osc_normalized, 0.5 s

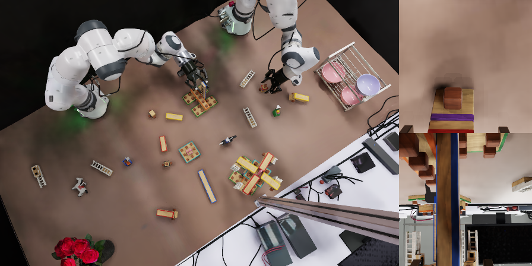R 289 62 143, 96 8 -27, -8 100 0, 48. L 440 406 40, -16 -48 -86, 95 -32 0, 66. Camera 724 -233 1329, -19 12 -97, 53 85 0

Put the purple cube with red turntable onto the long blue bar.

[0.000, 0.000, -0.004, 0.000, 0.000, 0.000, -0.10, 0.000, 0.001, 0.000, -0.004, -0.004, 0.006, -0.50]
